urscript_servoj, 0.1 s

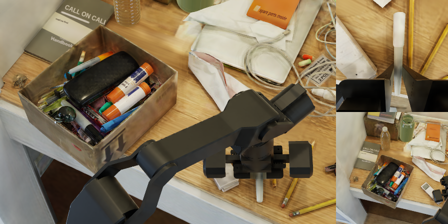R joints -22 150 134 -61 1 -49, 509 -209 21, 18 -10 -98, 44 -88 17, 11. Camera 15 -312 932, 48 29 -83, 52 -85 0
servoj([-0.3814, 2.6232, 2.3316, -1.0732, 0.0192, -0.8549])
rq_move(223)

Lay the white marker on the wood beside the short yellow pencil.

servoj([-0.3821, 2.6234, 2.3064, -1.0444, 0.0210, -0.8438])
rq_move(255)
